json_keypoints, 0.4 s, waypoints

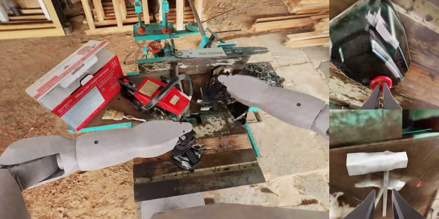R 599 -227 32, 19 12 -98, 12 98 14, 21. L 348 -35 64, 0 1 -100, -43 91 1, 5. Base. Head -8 61. Camera 168 54 788, 47 -6 -88, -13 -99 0
{"right": {"points": [577.2, -241.7, 149.2, 597.0, -247.5, 29.2, 601.9, -207.0, 35.2]}, "left": {"points": [348.7, -35.6, 184.1, 343.0, -23.6, 64.2, 353.6, -46.1, 64.0]}, "base": [0.0, 0.0, 0.000], "head": [-0.141, 1.070]}

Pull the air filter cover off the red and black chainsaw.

{"right": {"points": [569.5, -238.1, 130.0, 587.4, -245.0, 9.6, 592.1, -203.5, 15.3]}, "left": {"points": [347.3, -35.5, 184.0, 343.7, -25.9, 64.0, 352.3, -44.0, 64.0]}, "head": [-0.141, 1.072]}
